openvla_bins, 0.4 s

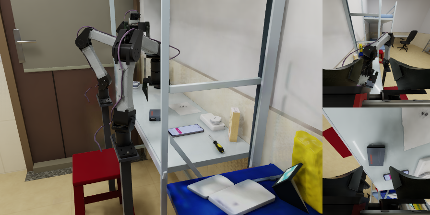R -25 -48 1300, -1 83 55, 100 1 1, 86. L -110 -371 1299, 26 1 -97, -96 7 -26, 86. Camera 530, 0 -93 -36

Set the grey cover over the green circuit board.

128 127 128 128 128 128 255 128 128 128 128 128 128 255
